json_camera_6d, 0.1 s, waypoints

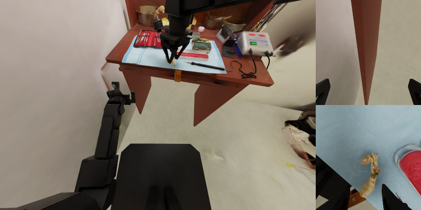R 64 -197 373, 1 52 85, 73 -59 36, 41. L -198 -84 538, 2 -64 76, 100 4 0, 100. Base. Camera 254, 1 -50 -87
{"right": {"position": [0.064, -0.197, 0.373], "rotation": [-0.688, -0.616, 0.384, 0.725, -0.589, 0.356], "gripper": 0.041}, "left": {"position": [-0.198, -0.084, 0.538], "rotation": [0.030, -0.764, -0.645, 0.999, 0.038, 0.001], "gripper": 0.100}, "base": [0.000, 0.000, 0.000]}

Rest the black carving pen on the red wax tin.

{"right": {"position": [0.092, -0.208, 0.357], "rotation": [-0.728, -0.586, 0.356, 0.686, -0.627, 0.370], "gripper": 0.042}, "left": {"position": [-0.198, -0.084, 0.538], "rotation": [0.030, -0.764, -0.645, 0.999, 0.038, 0.001], "gripper": 0.099}, "base": [0.000, 0.000, 0.002]}
